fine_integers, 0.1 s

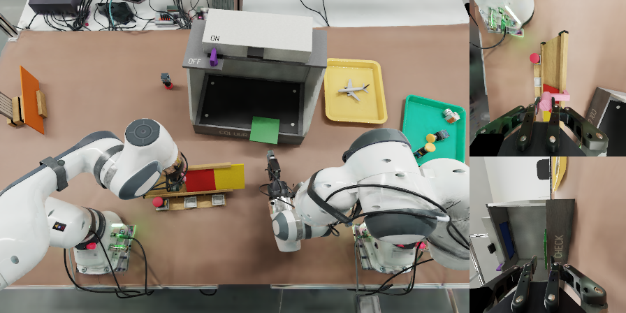R 266 -111 91, 99 16 0, 0 -1 -100, 32. L 150 204 208, 0 -1 -100, 100 8 -1, 26. Camera -88 16 1042, 35 1 -94, 0 -100 -1
26631,-11062,9121,-12894,10873,-11007,3157,15042,20374,20754,21243,23102,-160,2640

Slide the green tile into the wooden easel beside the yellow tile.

27751,-10203,9126,-13001,10593,-10625,3163,15032,20263,19765,21324,23117,-118,40
